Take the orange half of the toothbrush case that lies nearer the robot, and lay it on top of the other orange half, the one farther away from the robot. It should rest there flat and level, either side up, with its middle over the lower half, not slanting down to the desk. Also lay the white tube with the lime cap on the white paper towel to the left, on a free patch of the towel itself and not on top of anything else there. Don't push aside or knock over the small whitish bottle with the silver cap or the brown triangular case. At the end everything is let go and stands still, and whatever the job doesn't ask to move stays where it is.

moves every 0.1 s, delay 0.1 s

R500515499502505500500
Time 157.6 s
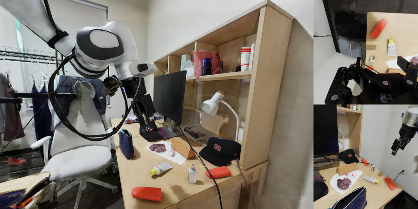C508 R494537347532594491456523587088e377433296

R499530498504509501500
R500530499504509500500
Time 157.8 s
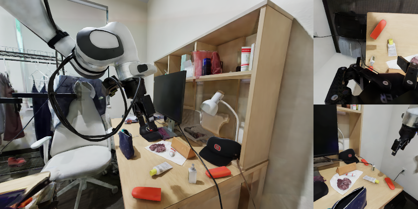C508 R493539346531595492459521589088e378433296

R501538498505511500495
R502541498505513500500
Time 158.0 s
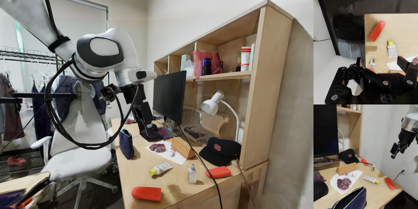C508 R493543346530595492462519590088e379433297

R502546497506515500500
R503534497504511499500
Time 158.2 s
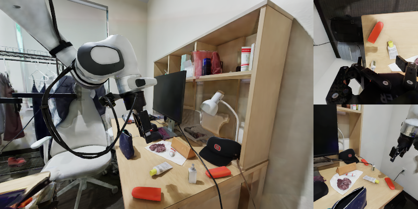C508 R492549346529595493468517593083e383433298

R503536497504511499500
R503537498505512499500
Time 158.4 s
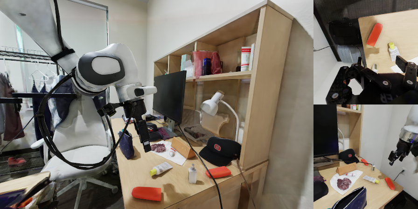C508 R492556346528596494474514596083e387433300

R502543498505514499500
R502534498504511499500
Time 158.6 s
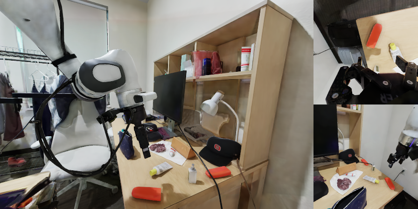C508 R492560345528596494479512597083e390433301

R502537499504512500495
R502538499505512500495
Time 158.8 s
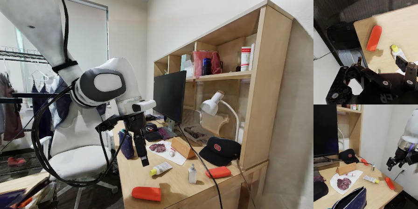C508 R492567345527596494486510598082e395434303

R502539499506513500500
R502535499505511500500
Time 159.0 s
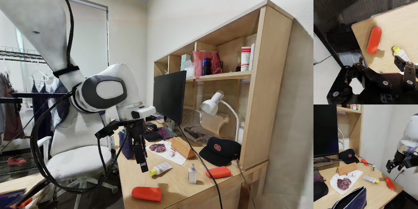C508 R492571345527596495490508599078e398435304

R502531499505510500500
R503526500504508499500
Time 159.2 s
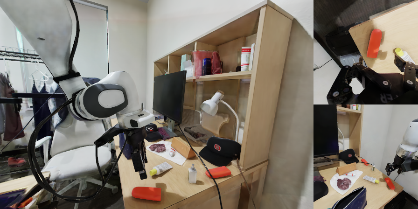C508 R491577344526597496496506600078e403436305

R504521500503507499500
R505517499503507499500
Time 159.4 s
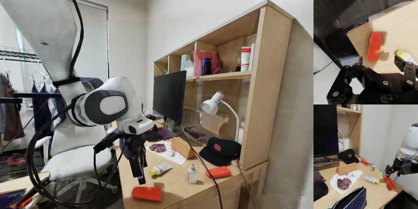C508 R491582344526597496500504600078e407437306

R506514500503506499500
R508511500502505499500
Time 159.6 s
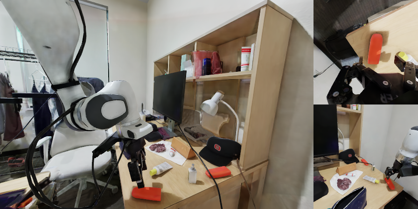C508 R490584344525597497502503600078e409437306

R508510501502504499500
R508510502502504499500
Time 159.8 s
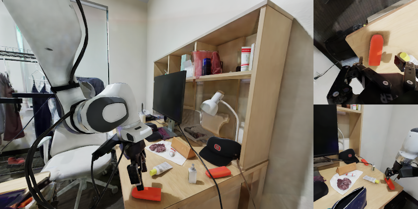C508 R490586343525597497505502600078e411438306

R507510502502504499500
R506508502502503499500
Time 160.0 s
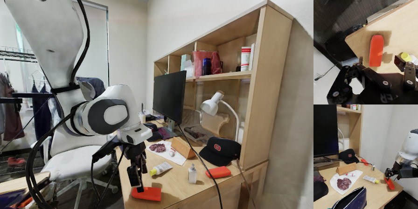C508 R491587343525597497506501600078e412439306

R506505503
R506502504
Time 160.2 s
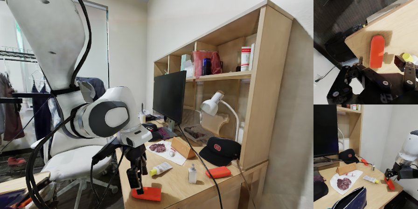C508 R491588343525597497508501600078e414439306

R506500504
R506499504
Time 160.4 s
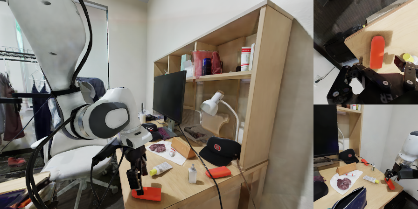C508 R491588343525597498508500600078e414439307

R505499503
R504500501
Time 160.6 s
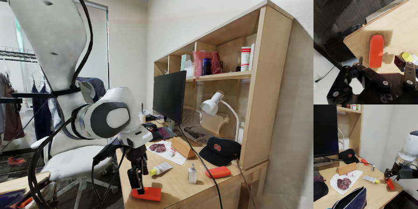C508 R492588344525597498508500600078e414439307

R502501500
hold
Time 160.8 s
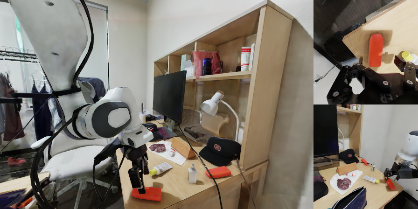C508 R492588344526597498508500600078e415440307

hold
hold
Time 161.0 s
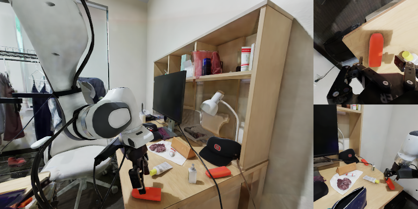C508 R492588344526597498508500600078e415440307

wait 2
R501507500
R502515500
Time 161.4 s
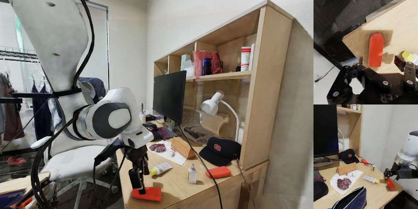C508 R492589344526597498508500600078e415440307

R503522500
R503527500
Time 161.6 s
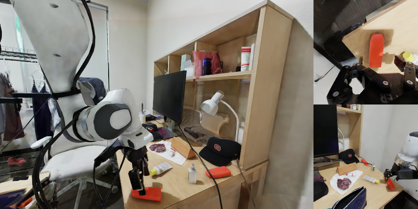C508 R492590344526596498508500600078e417441307

R504524501
R504520501
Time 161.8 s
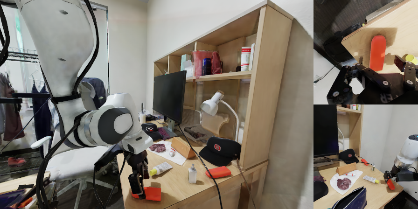C508 R492594343526597498508500600078e420443309

R504513502
R503508502
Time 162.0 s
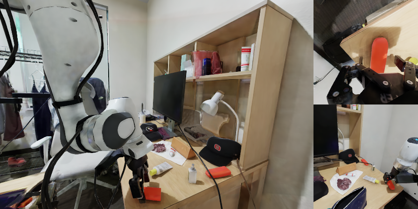C508 R493597343526597498508500600078e422444310

R503504502
R502501501
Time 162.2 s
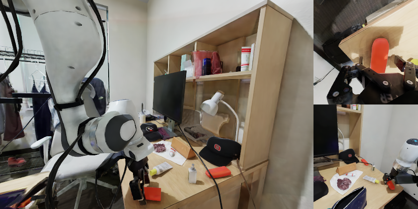C508 R493598343526597498508500600078e424445311

R501500501500500500460
R501499501500500500460
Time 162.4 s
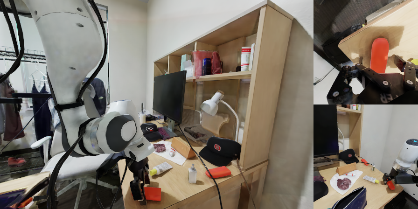C508 R493598344526597498508500600076e424445311

R501499501500500500460
R500500500500500500460
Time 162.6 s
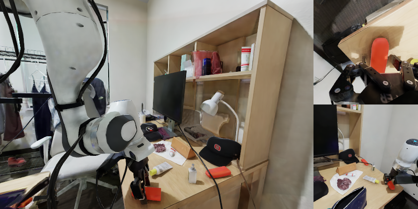C508 R493598344526597498508500600057e424445311

R500500500500500500460
R500500500500500500460
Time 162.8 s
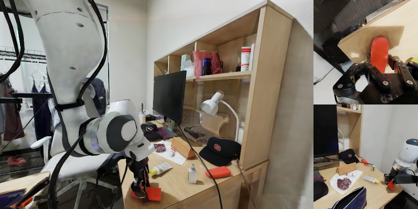C508 R493598344526597498508500600044e424445311

R500500500500500500461
R499500500500500500462
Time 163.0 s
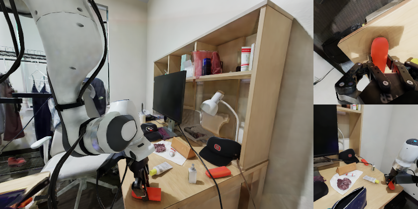C508 R493598344526597498508500600039e424445311

R499500500500500500462
hold
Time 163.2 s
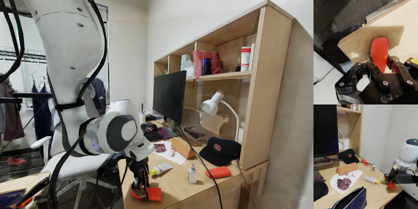C508 R493598344526597498508500600039e424445311

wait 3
R502485501500498500490
R505471503
R513449507500495500490
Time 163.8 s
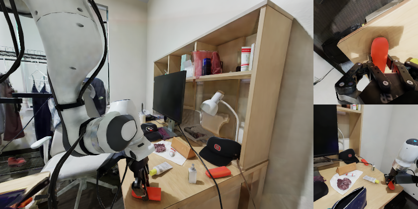C508 R494597345526597499508499600039e424445311

R519432506498493500490
R529429509497491500490
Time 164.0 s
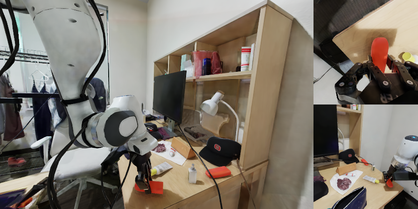C508 R498590348525597501507497600039e419442309

R537434514497490500490
R540454517497490500490
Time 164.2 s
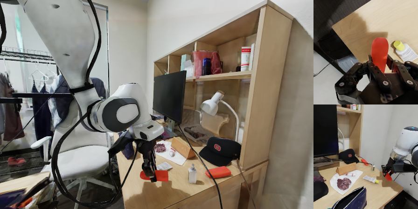C508 R503579351527596501503498600039e415440307

R541473519498491501490
R541488519498492502490
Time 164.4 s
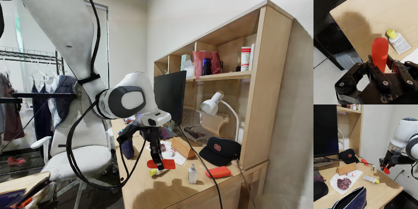C508 R509572354529596501499499600039e413439307

R532498514499494503490
R534503516499495504490
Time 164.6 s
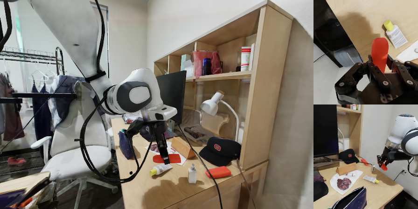C508 R514570357529596501497500600039e416440308

R536504519499495504490
R541502523499494503490
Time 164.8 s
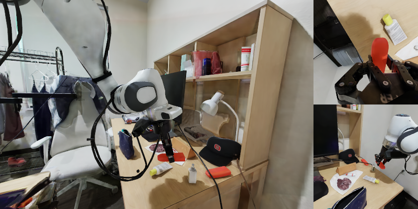C508 R518571359529596501496500600039e419442308

R534501519500495503490
R535501521500494503490
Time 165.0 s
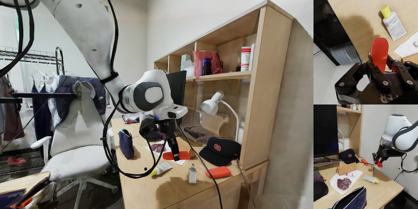C508 R523571361529596502494500600039e423444309

R537501522500494503490
R541499525499494503490
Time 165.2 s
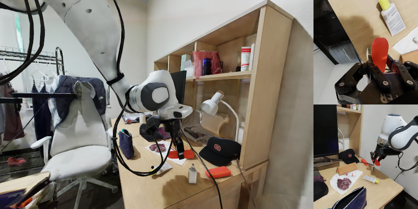C508 R528571364529596502492500600039e426446310

R533500521500495504490
R534500523500494504490
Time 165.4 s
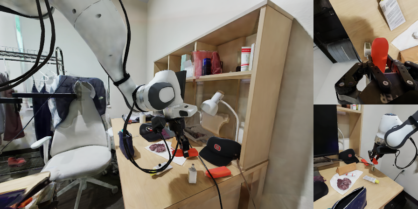C508 R535570368529596502490500600039e431449311

R536501524500494504490
R539500526500494503490
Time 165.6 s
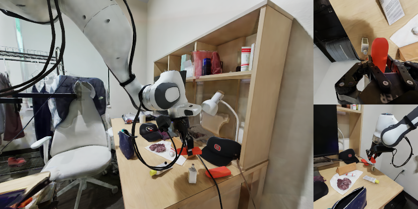C508 R538570370528596503489500599039e433452312

R533500523500494503490
R530501521500495503490
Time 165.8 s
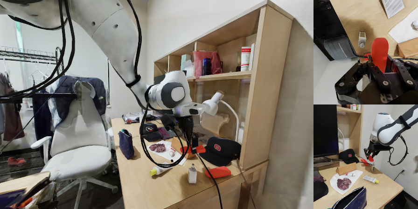C508 R545569374528596503487501599039e437455314

R526501518500495503490
R524500516500495503490
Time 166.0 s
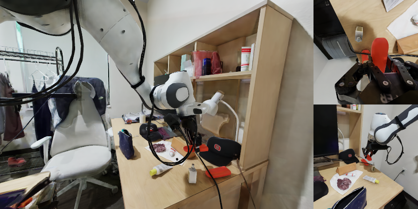C508 R547570375528596503486501599038e439458315

R521499514500495503490
R517499512501496503490
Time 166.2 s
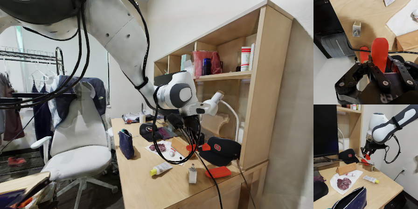C508 R551570377528596503485501599038e441460316

R514499510501496504490
R511499509501496504490
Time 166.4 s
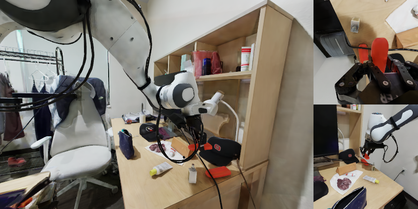C508 R553570379528596503484501599038e443462317

R510499509501496504490
R509499509501497503490
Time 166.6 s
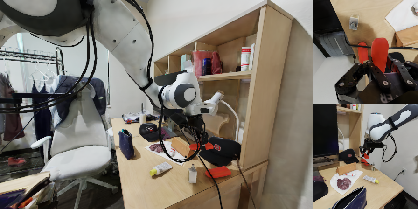C508 R555570380528596504484501599038e444464317

R508499509501497503490
R505499507500497503490
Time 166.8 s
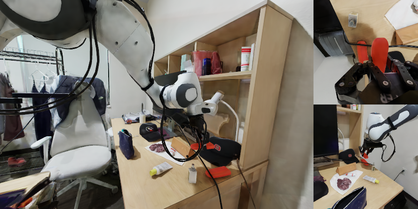C508 R557570381528596504483501599038e445465318

R503499505500497503490
R501499503500497503490
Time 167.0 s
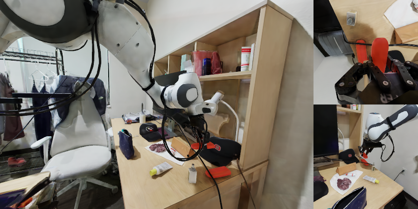C508 R557570382528596504483501599038e446466318

R501499501500497503490
R500499500500497503490
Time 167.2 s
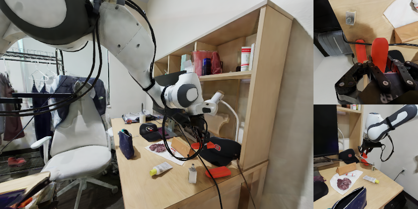C508 R557570382528596504483501599038e446466318

R500498500500497503490
R500498501501497503490
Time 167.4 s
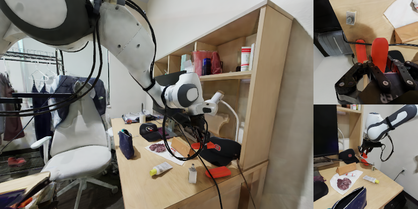C508 R558570382527596504483501598038e446466318

hold
hold
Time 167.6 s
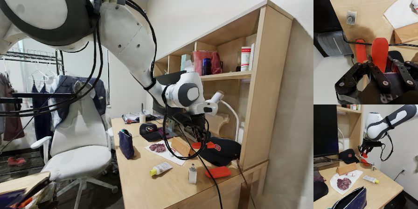C508 R558569382526596504481501598038e446467318

hold
hold
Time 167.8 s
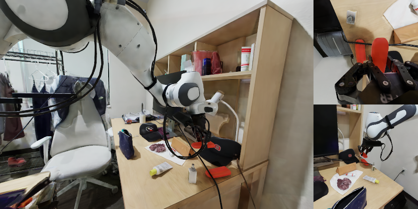C508 R558569382525597505480500598038e446467318

hold
hold
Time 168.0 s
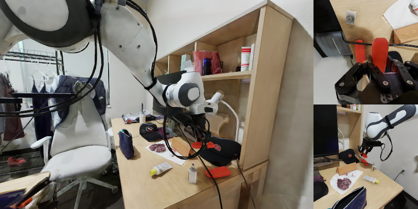C508 R558569382525597505480500598038e446467318

hold
hold
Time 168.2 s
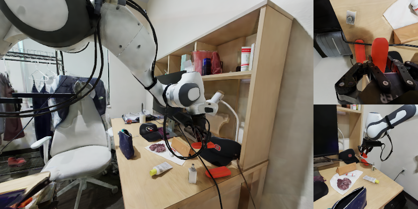C508 R558569382525597505480500598038e447467318

hold
hold
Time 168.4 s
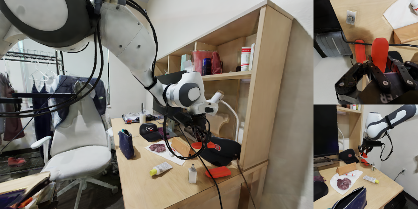C508 R558569382525597505480500598039e447467318

R512506495
R525511489499499500490
R526512489
R534516487
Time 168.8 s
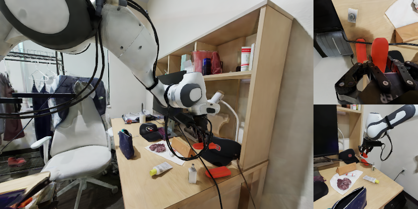C508 R560570380525597505480500598039e448469318

R539519488500499499490
R543520488500498499490
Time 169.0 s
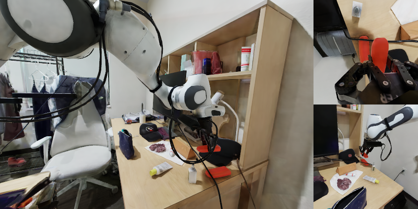C508 R564572378524597505479500598039e450472317

R540526489
R534529491
